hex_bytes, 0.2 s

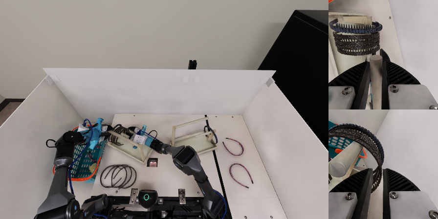R -233 799 471, -86 5 50, 40 -53 74, 14. L -310 680 397, 31 72 62, 32 -70 64, 17. Camera 923, 1 77 64, 100 -1 0

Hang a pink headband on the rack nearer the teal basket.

8138557077CE7FE83CD71800800800800800800FFF
